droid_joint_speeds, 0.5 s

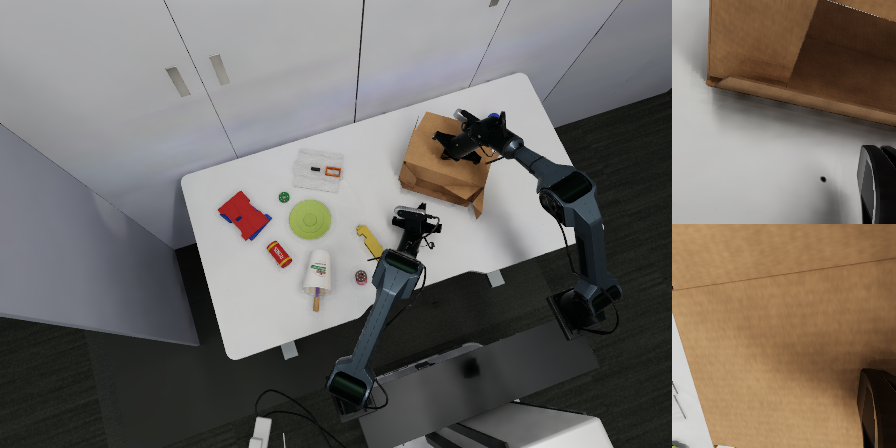R joints 12 134 -104 11 48 51, 499 -164 158, 21 19 -96, -67 -69 -28, 0. L joints -44 157 -76 -3 -56 -15, 401 -77 40, 69 -61 -39, -54 -79 29, 0. Camera 48 321 1455, 26 -9 -96, -32 -95 0

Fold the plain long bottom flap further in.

[0.00, 0.01, -0.01, 0.01, 0.01, -0.01, 1.00, 0.03, 0.06, -0.22, 0.01, 0.15, 0.04, 1.00]
